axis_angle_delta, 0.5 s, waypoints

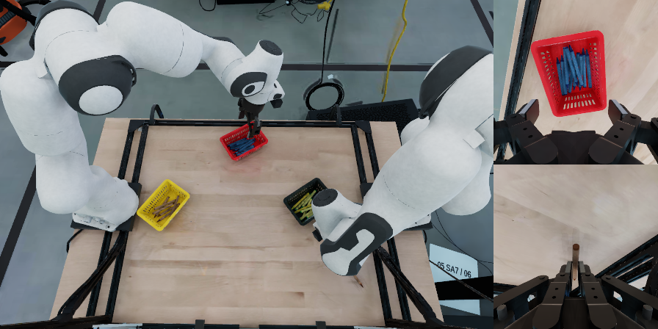R -210 -320 44, -45 -40 -80, 55 -83 10, 7. L 263 18 141, -13 22 -97, -93 -36 4, 85. Camera -312 4 1016, 44 1 -90, 1 -100 -1

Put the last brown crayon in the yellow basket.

right position: 4.4 20.2 3.6; rotation: -0.08 -0.64 -0.76 22.8; gripper: 0.0
left position: 0.0 0.0 0.0; gripper: 8.5
